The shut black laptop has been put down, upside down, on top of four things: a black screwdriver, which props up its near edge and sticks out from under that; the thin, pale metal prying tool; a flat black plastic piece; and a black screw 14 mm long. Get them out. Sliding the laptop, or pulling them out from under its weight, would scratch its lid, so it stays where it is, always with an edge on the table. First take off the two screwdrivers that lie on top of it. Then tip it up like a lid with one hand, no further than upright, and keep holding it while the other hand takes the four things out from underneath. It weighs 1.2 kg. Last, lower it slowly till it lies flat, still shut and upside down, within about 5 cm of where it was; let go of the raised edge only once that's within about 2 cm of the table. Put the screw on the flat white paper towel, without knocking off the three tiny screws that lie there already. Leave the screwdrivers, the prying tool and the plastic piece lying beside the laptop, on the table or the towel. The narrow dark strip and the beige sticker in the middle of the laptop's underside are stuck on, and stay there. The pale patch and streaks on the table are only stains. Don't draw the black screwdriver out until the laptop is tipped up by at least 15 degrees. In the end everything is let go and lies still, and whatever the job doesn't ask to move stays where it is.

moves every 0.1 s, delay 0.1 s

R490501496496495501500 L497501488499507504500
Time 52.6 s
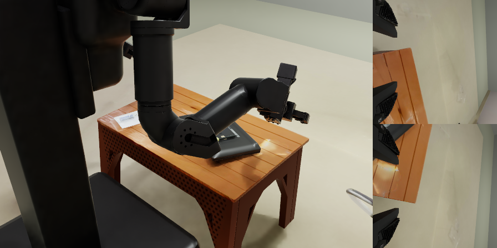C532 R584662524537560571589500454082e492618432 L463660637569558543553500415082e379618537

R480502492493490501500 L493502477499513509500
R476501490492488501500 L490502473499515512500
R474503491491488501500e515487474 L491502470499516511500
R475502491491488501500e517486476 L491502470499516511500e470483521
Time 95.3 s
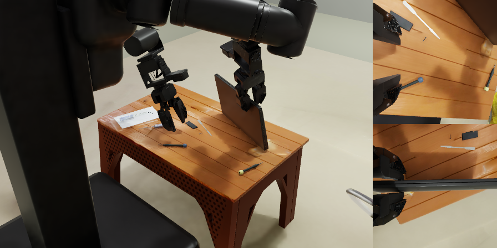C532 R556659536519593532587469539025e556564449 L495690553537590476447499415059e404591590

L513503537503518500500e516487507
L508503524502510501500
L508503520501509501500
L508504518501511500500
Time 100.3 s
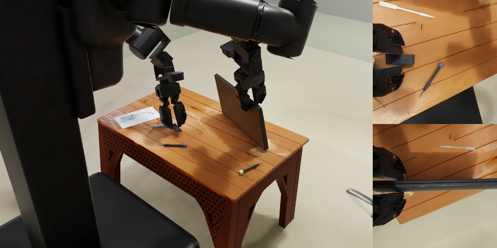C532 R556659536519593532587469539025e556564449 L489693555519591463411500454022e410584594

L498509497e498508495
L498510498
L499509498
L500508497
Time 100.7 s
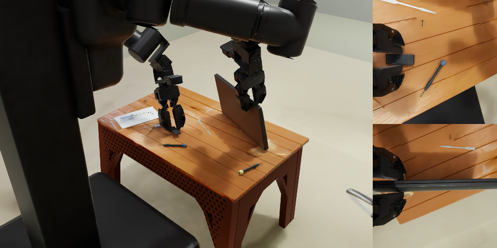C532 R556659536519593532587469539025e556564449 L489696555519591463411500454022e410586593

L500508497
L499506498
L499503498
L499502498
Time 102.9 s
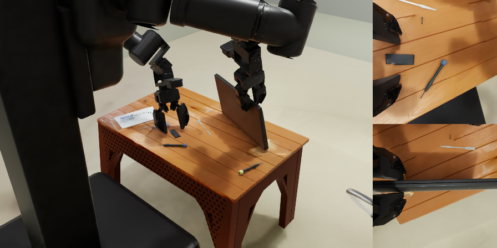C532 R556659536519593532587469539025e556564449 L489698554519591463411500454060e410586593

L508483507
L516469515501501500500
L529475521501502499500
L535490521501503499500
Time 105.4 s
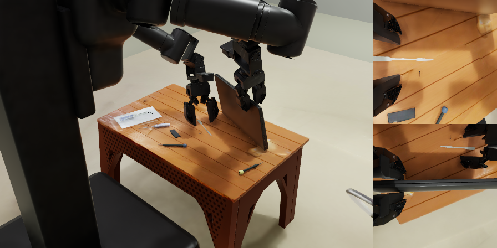C532 R556659536519593532587469539025e556564449 L517698567515592463408500462060e438590578

L501503500500501500460
L501502500500500500460
L500501500500500500466
L499501500500500500477
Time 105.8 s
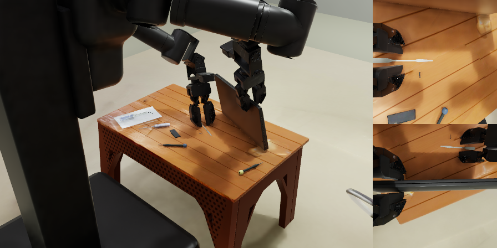C532 R556659536519593532587469539025e556564449 L518698567516591463407501463012e438590577

L497502500500500500489
L497502500500500500494
L497502501500500501494
L497502501500500501494
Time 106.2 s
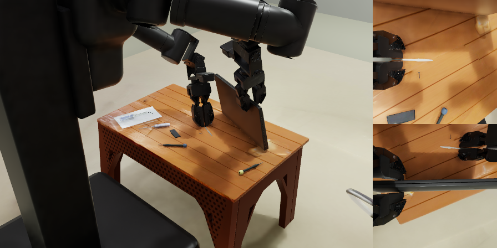C532 R556659536519593532587469539025e556564449 L518698566516591462407501463007e438590577

L498502501
L498492501
L497482502
L497473508
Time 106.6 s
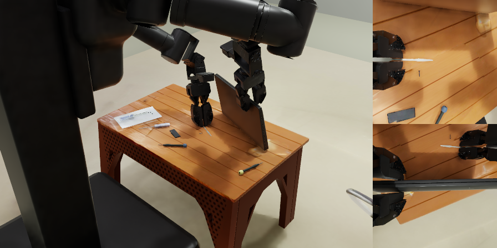C532 R556659536519593532587469539025e556564449 L516696566514592462407499463007e436588580

L498470514
L500480511
L503490505
L504496499
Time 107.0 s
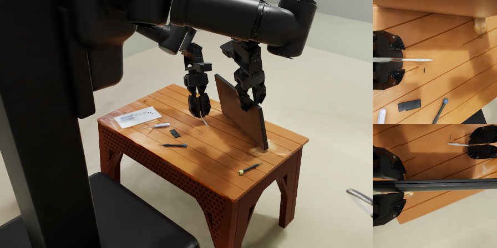C532 R556659536519593532587469539025e556564449 L514689570514592463407499463007e432585585

L503497500
L503496500
L503497500
L502498501
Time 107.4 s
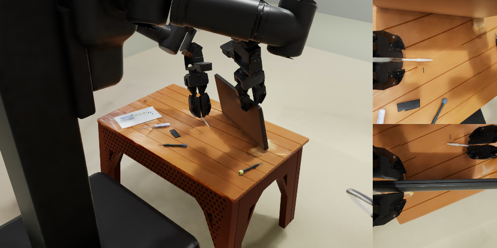C532 R556659536519593532587469539025e556564449 L515689570515592462407500463007e432585586

hold
hold
L494499512500492500494
L488500524500485500494
L483501531500482500494
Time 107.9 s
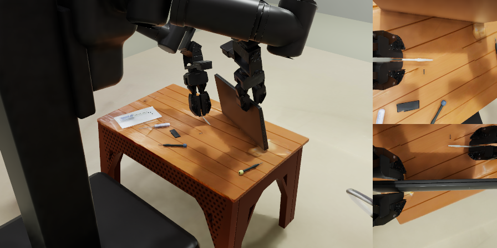C532 R556659536519593532587469539025e556564449 L513688575519592464412500453007e429584588

L483501528500483500494
L483500526500483500494
L483501527500483500494
L483501527499483500494
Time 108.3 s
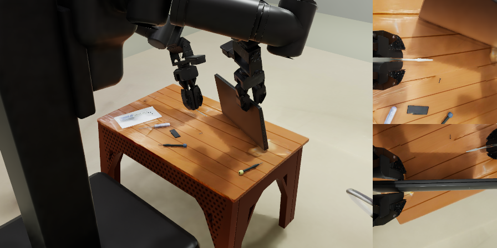C532 R556659536519593532587469539025e556564449 L507688587527592471426501433007e418584592

L483502527499482500494
L484503528500482500494
L484504524500484500494
L489504515500490500494e487507498
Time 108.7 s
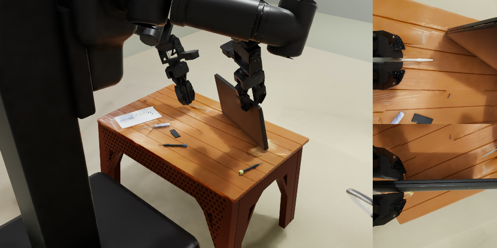C532 R556659536519593532587469539025e556564449 L501688598534591478445501417007e411584594

L492509509499494501494e493510495
L495513506499495500494
L495514506500495500494
L496512504500496500494
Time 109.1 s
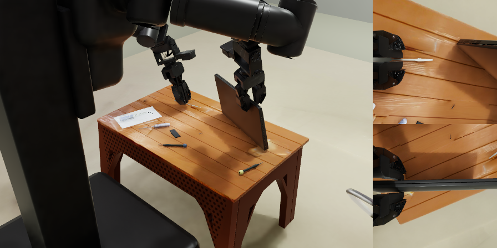C532 R556659536519593532587469539025e556564449 L498692602536591481452501413007e408587593

L498508501
L499507500
L500508499
L500509498
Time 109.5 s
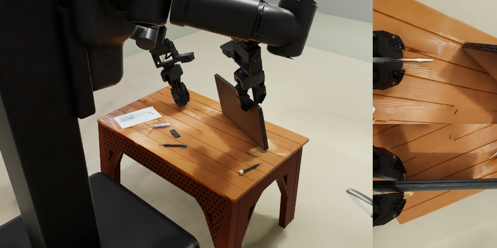C532 R556659536519593532587469539025e556564449 L498695603536591481453500412007e409588592

L499510498
L499509498
L498506498
L498504498
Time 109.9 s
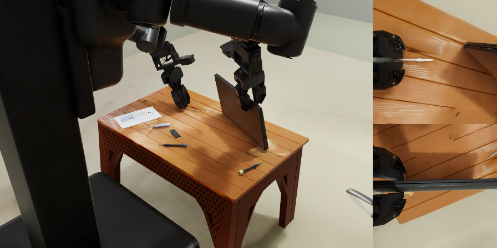C532 R556659536519593532587469539025e556564449 L498697603536591481453500412007e410589591

L499502498
L499502498
L499502498
L499502498
L499502498
hold
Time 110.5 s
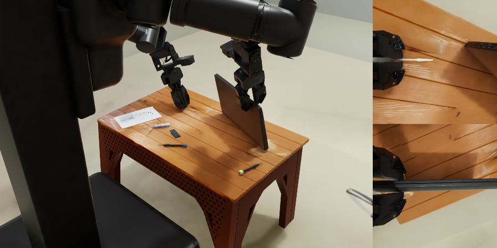C532 R556659536519593532587469539025e556564449 L498697603536591481453500412007e410589591

hold
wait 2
L500500500500500500540
L500500500500500500540
L500500500500500500540
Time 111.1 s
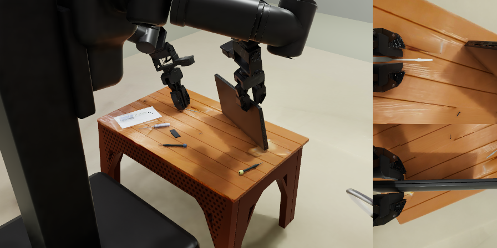C532 R556659536519593532587469539025e556564449 L498698603536591481453500412031e410590591

L500500500500500500529
L500500500500500500517
L500500500500500500509
hold
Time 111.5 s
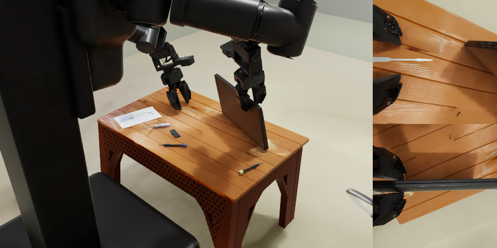C532 R556659536519593532587469539025e556564449 L498698603536591481453500412059e410590591

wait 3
L500499500
L500497500
L501483495500496500500
L501470490500492501500
